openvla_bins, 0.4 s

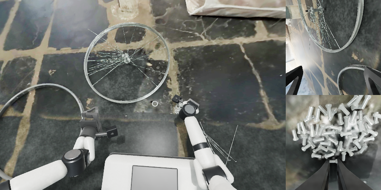R 267 105 935, 7 35 94, 63 -74 23, 11. L -205 98 682, 5 -52 85, 1 85 52, 89. Camera 941, -7 -35 -94

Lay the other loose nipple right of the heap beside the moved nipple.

128 128 128 128 128 128 1 128 128 128 128 128 128 252
